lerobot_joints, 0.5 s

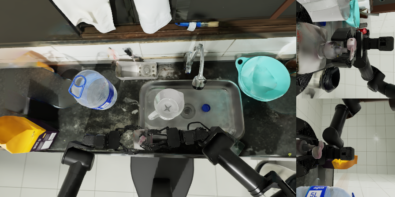R joints -7 -38 45 -107 -29 -11 51, 250 80 260, -13 99 2, 99 13 1, 32. L joints 21 34 -5 -109 16 -9 -73, 253 86 192, 1 -98 -21, -100 -1 0, 80. Camera 298 -2 944, 20 8 -98, 1 -100 -8
{"right_j1.pos": -7.2, "right_j2.pos": -38.4, "right_j3.pos": 45.0, "right_j4.pos": -107.1, "right_j5.pos": -29.1, "right_j6.pos": -11.1, "right_j7.pos": 51.2, "right_grip.pos": 30, "left_j1.pos": 20.6, "left_j2.pos": 34.0, "left_j3.pos": -4.7, "left_j4.pos": -108.8, "left_j5.pos": 16.3, "left_j6.pos": -8.6, "left_j7.pos": -73.1, "left_grip.pos": 76}

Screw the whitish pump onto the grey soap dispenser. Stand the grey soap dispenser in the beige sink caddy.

{"right_j1.pos": -4.3, "right_j2.pos": -37.5, "right_j3.pos": 45.4, "right_j4.pos": -104.5, "right_j5.pos": -26.1, "right_j6.pos": -14.6, "right_j7.pos": 47.7, "right_grip.pos": 0, "left_j1.pos": 20.6, "left_j2.pos": 34.0, "left_j3.pos": -4.6, "left_j4.pos": -108.8, "left_j5.pos": 16.3, "left_j6.pos": -8.6, "left_j7.pos": -73.1, "left_grip.pos": 38}
